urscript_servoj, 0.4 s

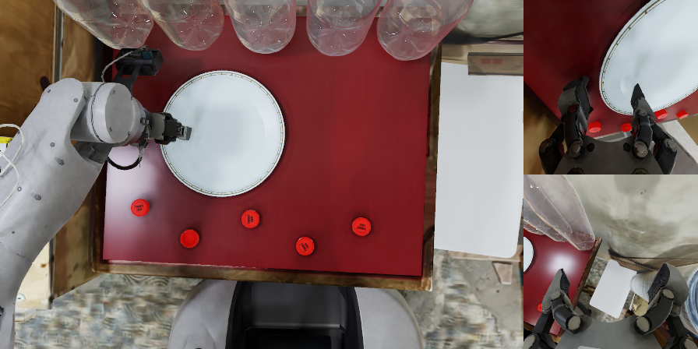R joints -87 -72 112 -118 -57 -26 65, 453 -337 269, 77 24 -59, 30 -95 1, 121. L joints 52 -59 -41 -68 26 15 -66, 398 221 19, -1 -21 -98, -6 -98 21, 61. Camera 308 2 1018, 2 6 -100, 1 -100 -6
servoj([-1.5223, -1.2629, 1.9593, -2.0543, -0.9912, -0.4520, 1.1428]) # right
rq_move(0) # right
servoj([0.9124, -1.0325, -0.7150, -1.1890, 0.4546, 0.2597, -1.1585]) # left
rq_move(126) # left

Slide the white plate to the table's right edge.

servoj([0.9090, -1.0377, -0.7143, -1.1785, 0.4546, 0.2531, -1.1545]) # left
rq_move(127) # left
